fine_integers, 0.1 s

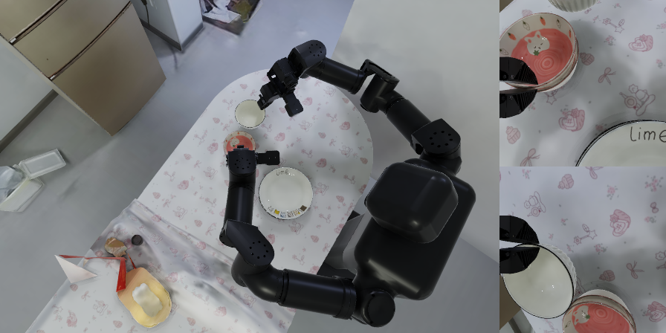R 574 -218 109, 25 15 -96, 39 89 24, 4. L 529 10 77, 22 -21 -95, -56 77 -30, 6. Camera 285 313 1278, 16 -24 -96, -84 -55 0
57411,-21821,10907,6340,28443,2964,352,52893,952,7682,-9321,28199,-4033,552

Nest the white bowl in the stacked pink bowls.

57765,-21783,14762,6384,28274,3126,0,52869,988,7180,-9299,28183,-3999,0
